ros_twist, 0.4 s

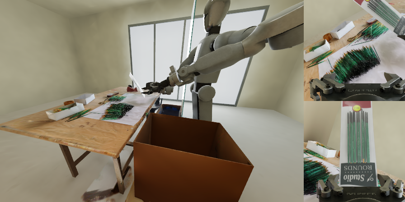R 608 -16 132, 100 8 -4, 9 -94 33, 80. L 513 253 195, 82 -36 -45, -54 -76 -37, 101. Camera 455 953 362, 4 -94 -34, -100 -5 0

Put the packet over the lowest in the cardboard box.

right_twist: {linear: {x: 0.035, y: 0.104, z: 0.014}, angular: {x: -0.12, y: -0.37, z: 0.14}}
right_gripper: {position: 0.066}
left_twist: {linear: {x: 0.105, y: -0.195, z: 0.045}, angular: {x: -0.95, y: -0.02, z: 0.74}}
left_gripper: {position: 0.101}
